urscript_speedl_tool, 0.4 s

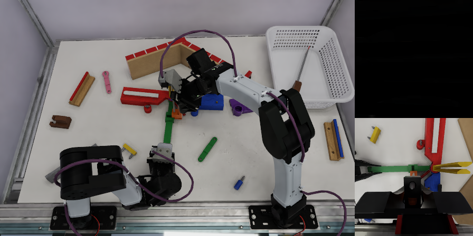R -13 847 527, -65 75 7, 10 0 99, 24. L -69 909 389, 10 18 98, -99 -2 10, 24. Camera 929, -3 87 50, 100 3 0

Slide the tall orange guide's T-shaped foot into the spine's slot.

speedl(in_tool([-0.001, -0.001, 0.000, 0.00, 0.00, 0.00]), a=5) # right
rq_move(253) # right
speedl(in_tool([0.000, 0.000, 0.000, 0.00, 0.00, 0.00]), a=5) # left
rq_move(255) # left
